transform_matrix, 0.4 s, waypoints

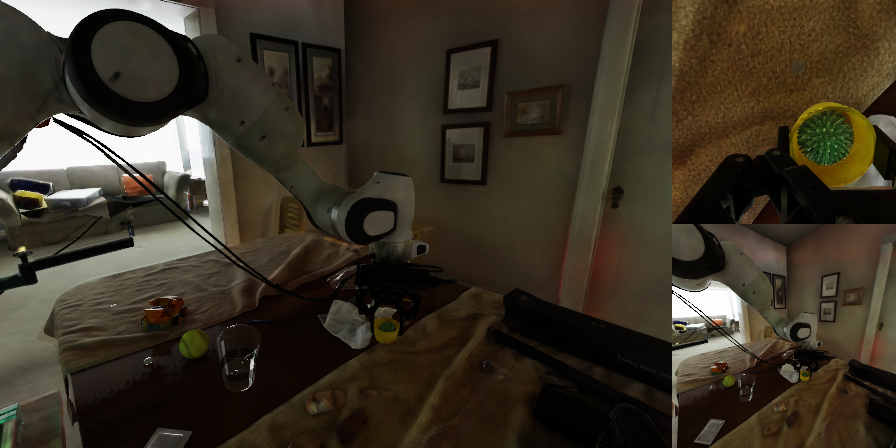R 704 -50 71, 0 1 -100, -63 78 1, 59. Camera 203 -467 487, 63 73 -26, 76 -65 -2
matrix: -0.781 -0.625 -0.002 0.704 -0.625 0.780 0.012 -0.050 -0.006 0.010 -1.000 0.071; gripper: 0.059

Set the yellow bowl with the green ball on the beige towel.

matrix: -0.704 -0.710 -0.002 0.630 -0.710 0.704 -0.001 0.108 0.002 0.000 -1.000 0.087; gripper: 0.019
